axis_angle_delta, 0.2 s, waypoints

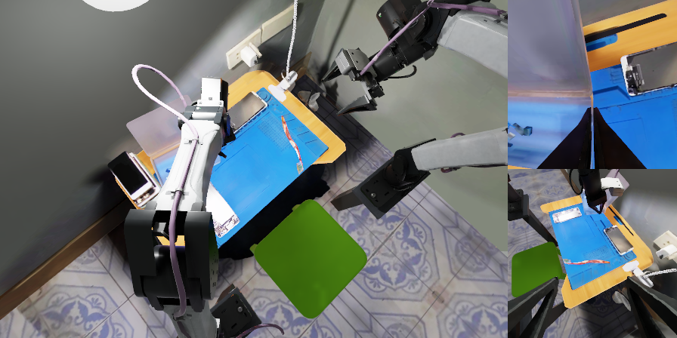R 248 -254 193, 27 72 -65, 94 -35 0, 89. L 388 29 67, 32 0 -95, -19 -98 -6, 2. Camera 110 95 707, 21 -16 -96, -61 -79 0

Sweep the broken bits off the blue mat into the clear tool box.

right position: 0.0 0.0 0.0; rotation: 0.34 0.94 0.01 0.1
left position: 0.6 0.1 -0.2; rotation: 0.24 -0.26 0.94 1.9; gripper: 0.0
